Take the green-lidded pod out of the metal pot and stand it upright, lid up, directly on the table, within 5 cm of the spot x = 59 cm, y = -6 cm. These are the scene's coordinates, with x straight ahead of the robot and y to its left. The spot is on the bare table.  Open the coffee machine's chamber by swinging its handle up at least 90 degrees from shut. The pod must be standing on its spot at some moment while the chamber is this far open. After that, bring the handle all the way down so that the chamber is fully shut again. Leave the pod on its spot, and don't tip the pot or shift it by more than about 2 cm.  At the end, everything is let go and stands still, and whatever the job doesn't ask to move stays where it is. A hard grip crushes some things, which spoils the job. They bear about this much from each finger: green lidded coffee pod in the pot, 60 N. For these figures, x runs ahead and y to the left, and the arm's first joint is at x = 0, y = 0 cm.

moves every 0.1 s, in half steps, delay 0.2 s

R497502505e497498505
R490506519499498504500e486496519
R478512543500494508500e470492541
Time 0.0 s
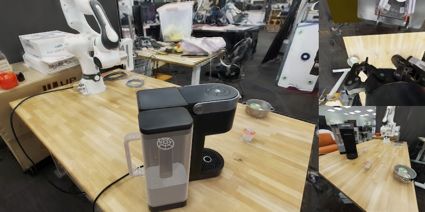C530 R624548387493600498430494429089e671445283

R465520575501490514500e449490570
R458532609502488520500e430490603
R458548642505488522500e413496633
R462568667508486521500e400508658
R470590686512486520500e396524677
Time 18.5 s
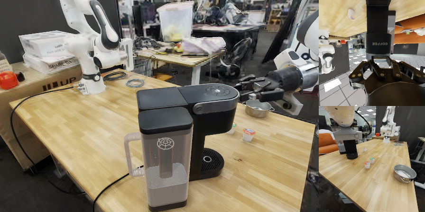C530 R556556372404520483518500402052e648448314

R487420499510502449490
R481416498510502449490
R475418497510502451490
R471422496509502453490
R466424495509502455490
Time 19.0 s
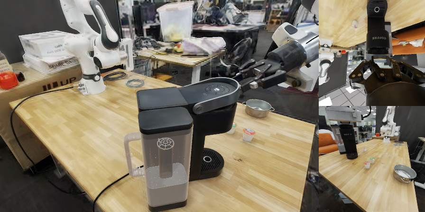C530 R555548371414548484518499402052e652444297

R462428494509502455490
R458432493509502455490
R453436491509502457490
R451440492509502457490
R449448492509502455490
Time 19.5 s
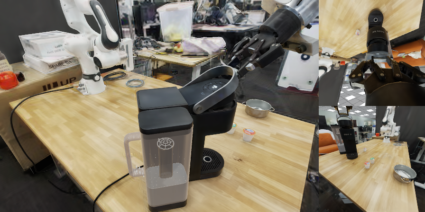C530 R550537371433573487518499402052e653444286

R449454492507502454490
R449460492507500454490
R451466492504500452490
R449472492502500453490
R449476490502500451490
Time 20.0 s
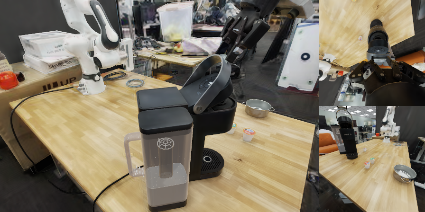C530 R541527369456590495517503402053e650444287

R447480491502502451490
R447482491501502449490
R445486491501502449490
R447490491500502451490
R458494493498502462490
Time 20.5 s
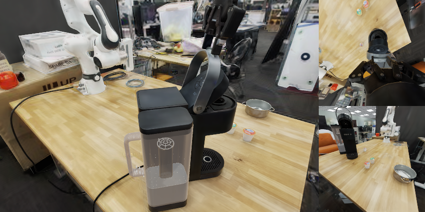C530 R532523367484599500518503402052e642446300

R464496493497504468490
R471500496498504470490
R475500497498504472490
R479502498499504474490
R485502499499504476490
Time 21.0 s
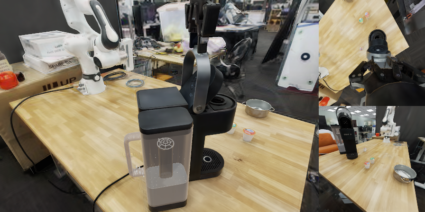C530 R524521366504600503519502402052e631452315

R487502499499504478490
R490502500499504478490
R492502500499504476490
R496502501500504480490
R502502502499506484490
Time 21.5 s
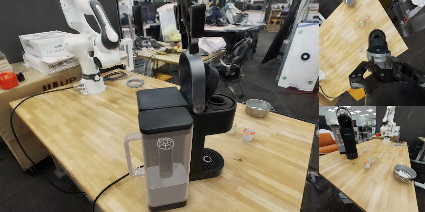C530 R519521365513599504519501402052e622459322

R509502502499506488490
R515500503500506490490
R517500505502504489490
R520500506502504489490
R520500506502504489490
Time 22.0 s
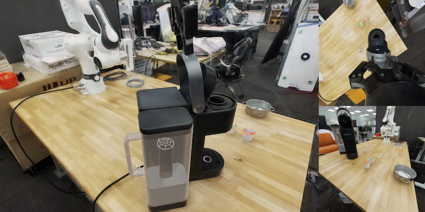C530 R517522365517599503519500402052e617463324

R522500506502504489490
R522500506500504492490
R519500504501504494490
R513500503
R509502502
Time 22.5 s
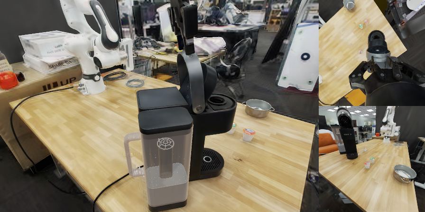C530 R518522365520598503518499402053e616464324

R504502501
hold
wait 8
R509502502500500508490
R517502505499500515490
R532502508498500527490
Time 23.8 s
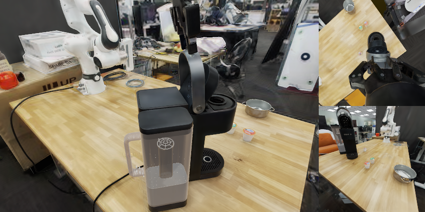C530 R519521365522598503517499401052e617463323

R543502509495500536490
R553504511495500542490
R560508512493498546490
R560510512495498546490
R560512512498498547490
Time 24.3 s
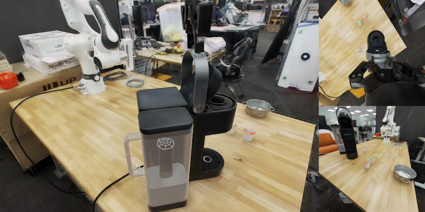C530 R524521366506600499516498401052e628454318

R558516512498498547490
R557518510500498547490
R555522511499498545490
R553524509499498545490
R549528510501498545490
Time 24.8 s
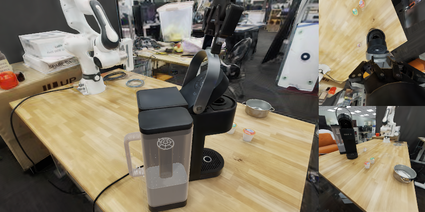C530 R534523368479598493516496401052e643446300

R545528509501498545490
R540530508501498545490
R536532507503498544490
R532532506503500544490
R528532506503500544490
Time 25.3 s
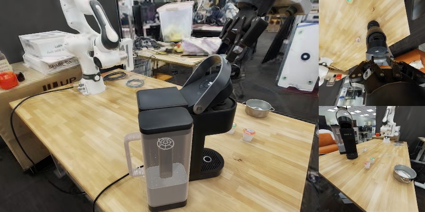C530 R543529369454588488516495401052e649444289

R526532505503500544490
R521530504503500544490
R519532504503500544490
R517532503503500544490
R513532503503498544490
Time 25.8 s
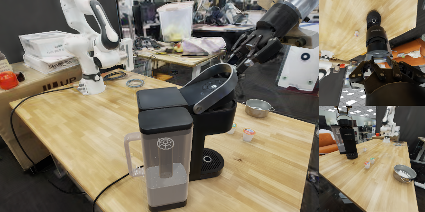C530 R550537370432572485517495402053e653444287

R509532504503498544490
R508534507503496544490
R506536507503496544490
R502538508503496544490
R502538508503496544490
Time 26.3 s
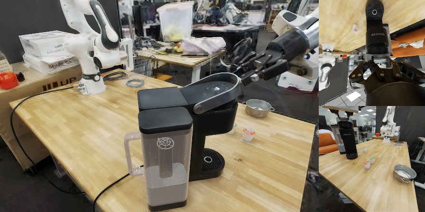C530 R555545371415551485515495401052e653444293

R497526507505496534490
R495524507507496531490
R493522506506498529490
R493522506506498529490
R493516506507498525490
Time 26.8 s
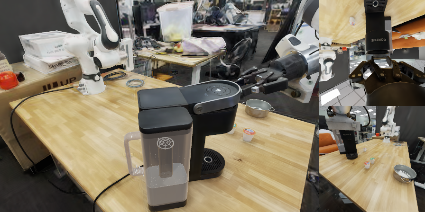C530 R556552371407532483516495401052e651445305

R493514506508498519490
R491514506509498514490
R491514506509498512490
R491516506508498511490
R491520506508498511490
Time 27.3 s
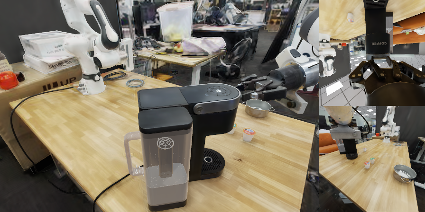C530 R557555371404521483516495401052e649447313

R491518506510498508490
R491518506509498506490
R491518506509498504490
R491518506511498502490
R491518506511498502490
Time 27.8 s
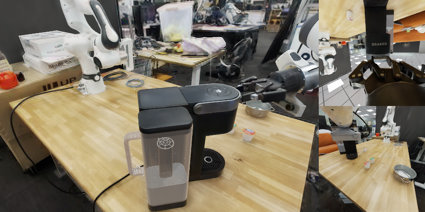C530 R556556371403518483516495401052e648448315

R491518506511498502490
R491518506511498502490
R491518506511498502490
R491518506510496500490
R491518506510496500490
R491518506510496498490
